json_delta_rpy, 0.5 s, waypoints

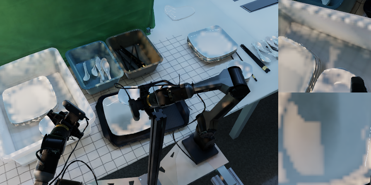R 199 -86 173, 57 18 -80, 82 -4 57, 4. L 199 203 268, 74 -32 -60, -66 -52 -54, 30. Camera -410 213 1142, 55 -27 -79, -44 -90 0

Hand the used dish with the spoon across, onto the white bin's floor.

{"right": {"position": {"x": 17.3, "y": 55.8, "z": 37.0}, "rotation": {"roll": 0.1, "pitch": -4.8, "yaw": 24.9}, "grip": 0.00}, "left": {"position": {"x": -16.0, "y": -36.3, "z": 5.5}, "rotation": {"roll": 14.2, "pitch": -1.5, "yaw": -19.4}}}
